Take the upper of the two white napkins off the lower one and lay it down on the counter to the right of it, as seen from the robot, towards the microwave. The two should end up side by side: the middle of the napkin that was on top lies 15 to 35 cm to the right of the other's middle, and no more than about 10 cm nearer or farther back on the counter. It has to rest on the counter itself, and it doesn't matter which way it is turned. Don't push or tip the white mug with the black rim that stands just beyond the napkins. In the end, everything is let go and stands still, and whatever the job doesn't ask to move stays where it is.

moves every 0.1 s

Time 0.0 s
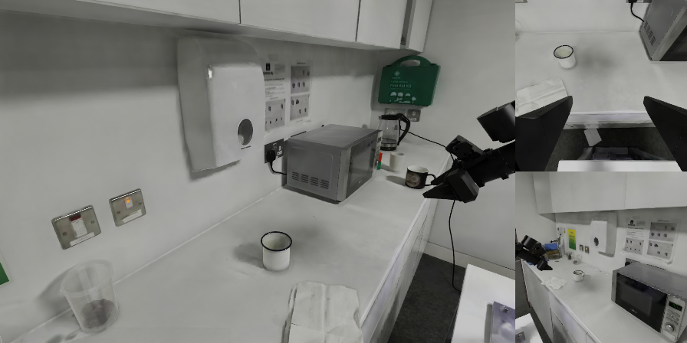C521 R602571394443565550566501575086

R496502501500499499500
R485509502499496497500
R471518504497493495500
R458530504495490492500
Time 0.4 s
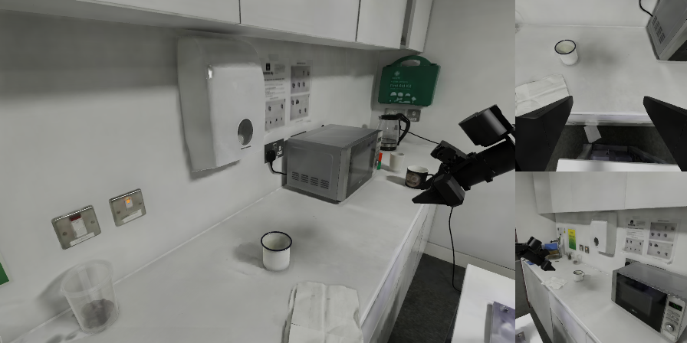C521 R594577396444570545562500579086

R448540503495487490500
R442549499495485489500
R440558494494484489500
R442564489494484488500
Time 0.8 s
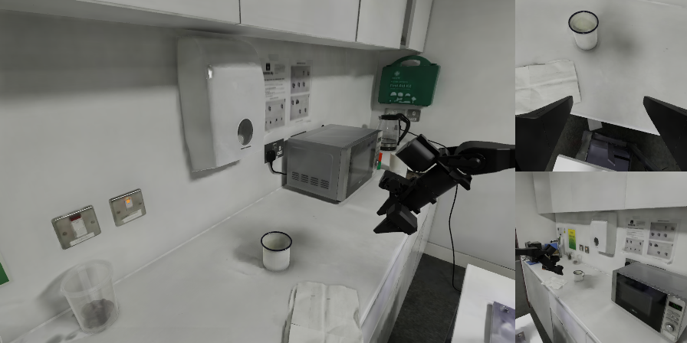C521 R572598395448581527544498590086

R448567485495485489500
R456565481495486490500
R465559482496488492500
R475545484497490494500
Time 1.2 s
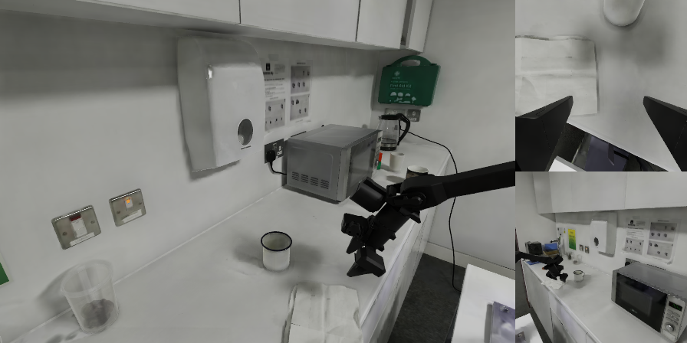C521 R556624388456589512527500596086

R485527490498494496500
R494509496
R498500499
hold
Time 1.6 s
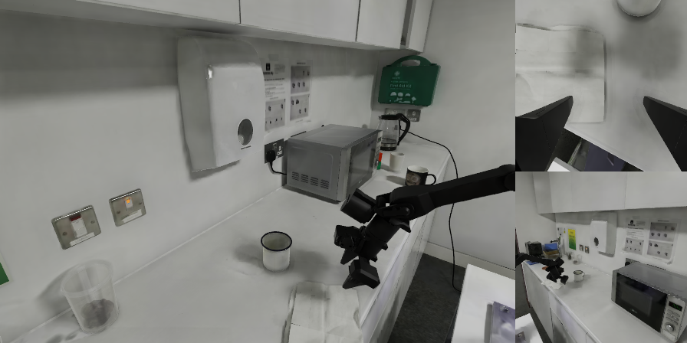C521 R553628386459591509524501597086

hold
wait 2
R499505500500500500460
R498510499500500500460
R498514499500500500460
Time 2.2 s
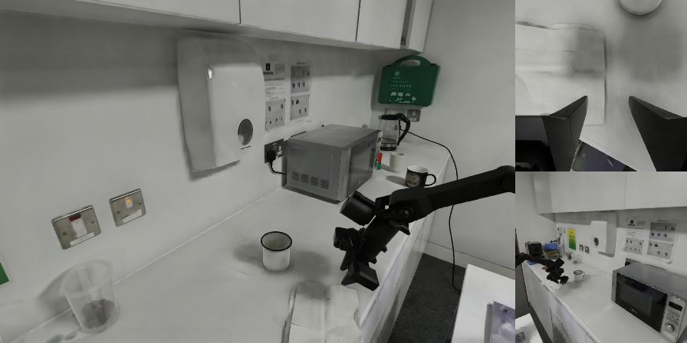C521 R553631386458590509523501597039

R499514498500500500479
R499514498
R498513499
R498513499
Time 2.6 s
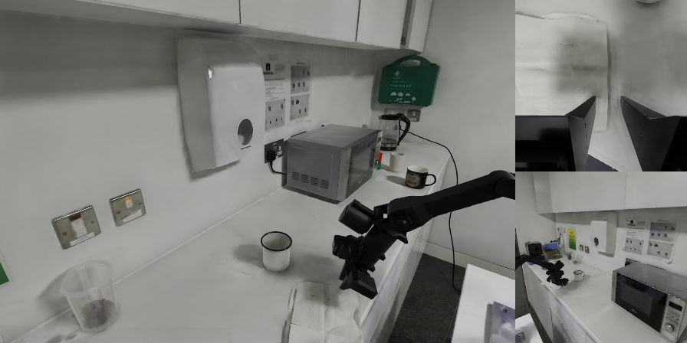C521 R552636386458590509523501597029

R498513499
R499510499501500500470
R500505500500500500470
R501505500500500499486
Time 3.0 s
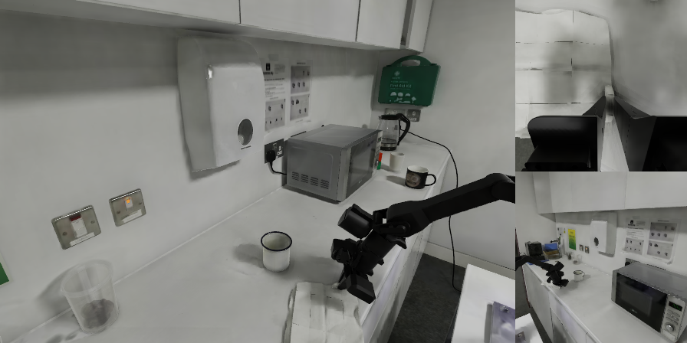C521 R551638385457590510523500597006

R501505499500500499493
R501499499500500499493
R501494499499500499493
R502476505500500501493
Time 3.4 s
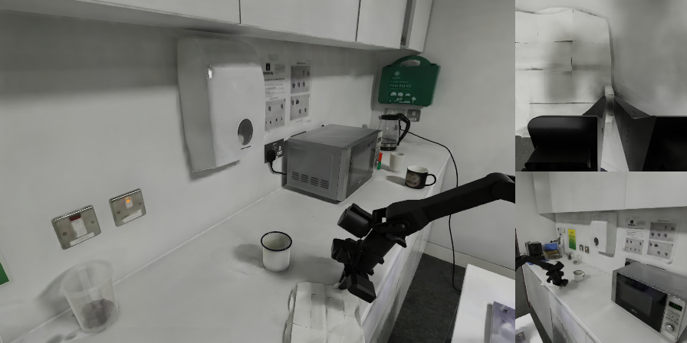C521 R552637385458590509523501597006

R503460510501500504493
R508451519502501506493
R511451522501500505493
R508472514
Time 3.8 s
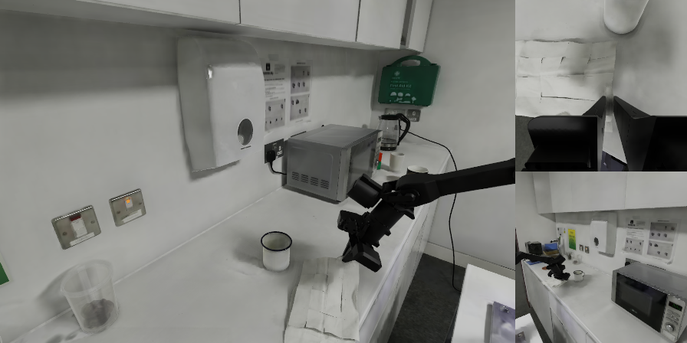C521 R555619393453587511524501597006

R503491504
R500502498
R500501500
hold
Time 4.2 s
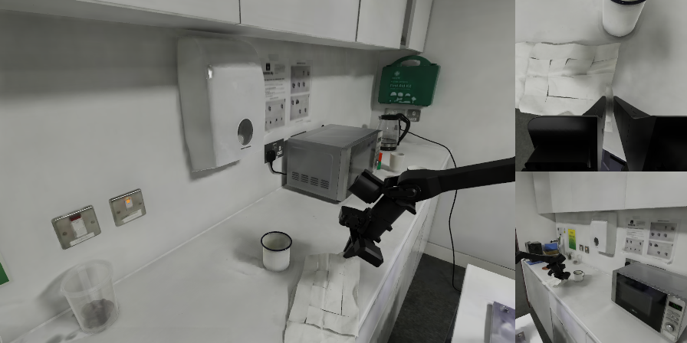C521 R555618393452587511523501597006

hold
hold
hold
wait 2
R507505510500503500493
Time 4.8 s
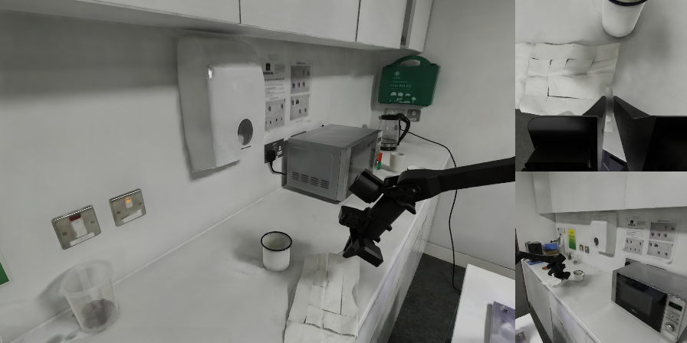C521 R555618393452587511524501597006

R524516535500509499493
R548529562500517497493
R568537576499522496493
R577540570498522496493
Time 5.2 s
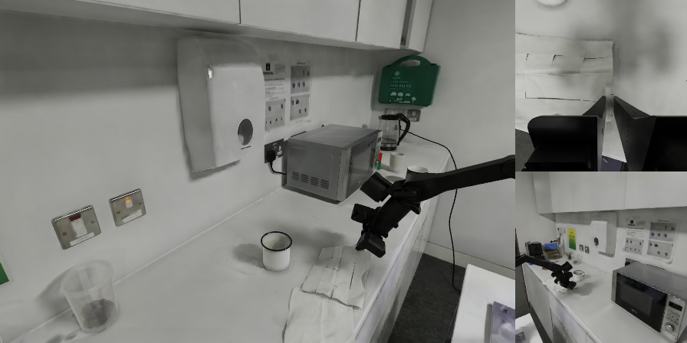C521 R576630416460589520546501589006

R571535555498519497493
R549523532499513498493
R520508512500505500493
R503501501
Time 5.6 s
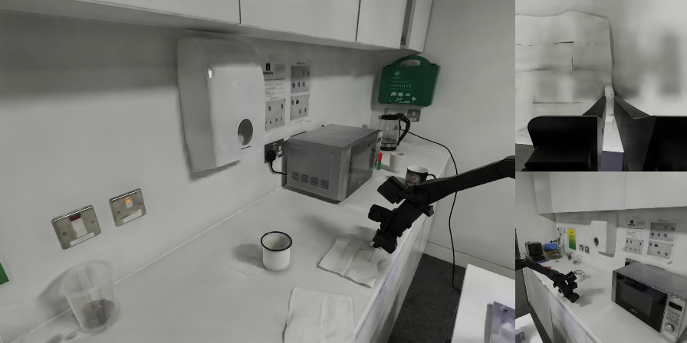C521 R592638428465590525559501580006

hold
hold
hold
hold
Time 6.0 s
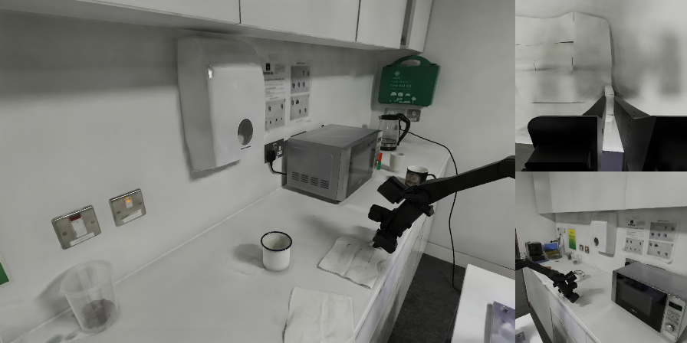C521 R592637427465590525559501581006

R500499500500500499533
R501499501500500499533
R499493501501500500537
R500489500500500500515
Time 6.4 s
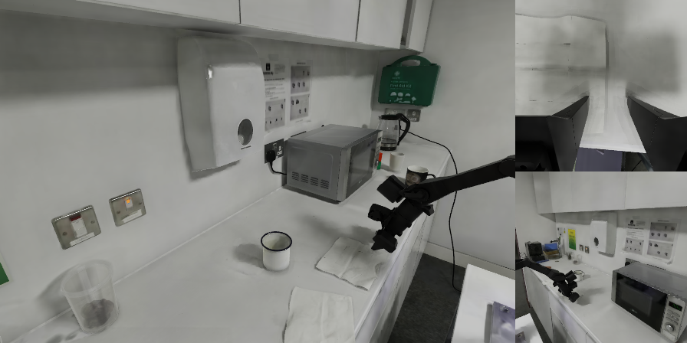C521 R592636427465590525559501581047

R504470497502500503512
R509454493504500507510
R515448488506500508500
R520449484506500508500
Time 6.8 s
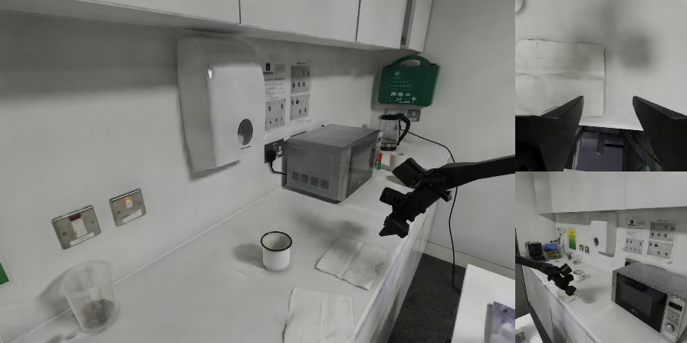C521 R596618424457585530559501581059

R513470489503500505500
R504490496
hold
hold
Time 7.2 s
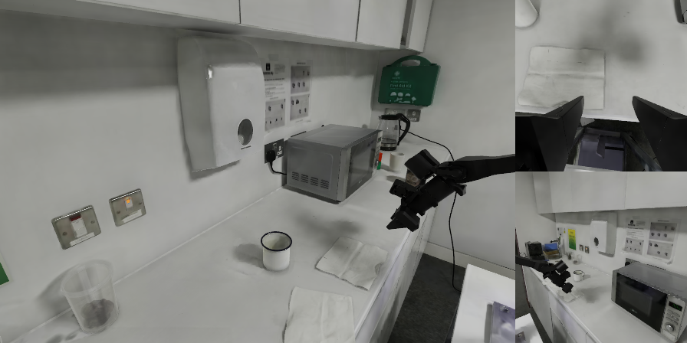C521 R599613422454583532559501581059

hold
hold
hold
hold
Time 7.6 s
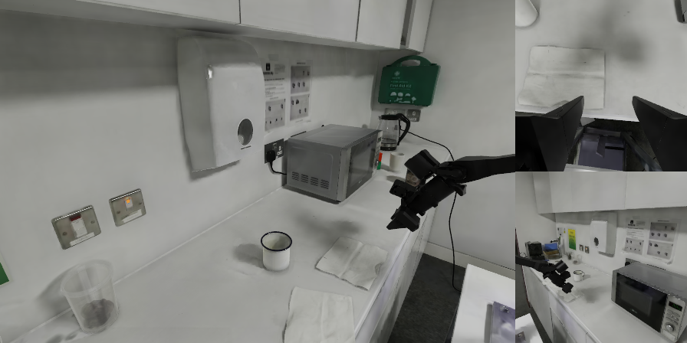C521 R599613422454583532559502581059

hold
hold
hold
hold
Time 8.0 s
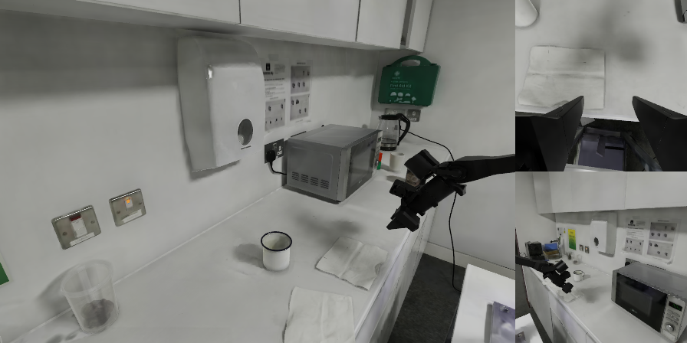C521 R599613422454583532559502581059

hold
hold
hold
hold
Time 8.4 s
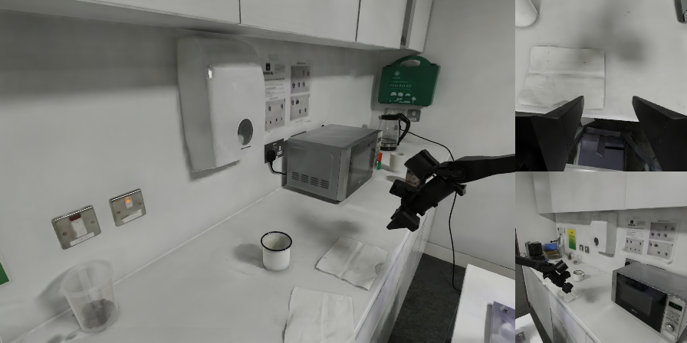C521 R599613422454583532559502581059

done
